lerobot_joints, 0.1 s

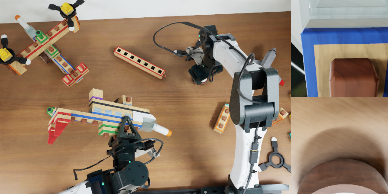R joints 4 133 100 -57 1 -22, 443 -215 20, 1 0 -100, 46 -89 1, 76. L joints -72 60 16 22 -71 102, 222 90 198, 99 2 -13, -12 54 -83, 32. Camera 30 27 893, 36 -1 -93, -5 -100 -1
{"right_j1.pos": 4.2, "right_j2.pos": 132.7, "right_j3.pos": 100.5, "right_j4.pos": -56.6, "right_j5.pos": 0.6, "right_j6.pos": -22.2, "right_grip.pos": 79, "left_j1.pos": -71.7, "left_j2.pos": 60.4, "left_j3.pos": 15.9, "left_j4.pos": 21.7, "left_j5.pos": -71.4, "left_j6.pos": 102.3, "left_grip.pos": 33}

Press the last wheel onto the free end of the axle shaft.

{"right_j1.pos": 4.1, "right_j2.pos": 132.3, "right_j3.pos": 98.9, "right_j4.pos": -56.1, "right_j5.pos": 0.5, "right_j6.pos": -23.0, "right_grip.pos": 80, "left_j1.pos": -71.7, "left_j2.pos": 60.4, "left_j3.pos": 15.9, "left_j4.pos": 21.7, "left_j5.pos": -71.4, "left_j6.pos": 102.3, "left_grip.pos": 0}
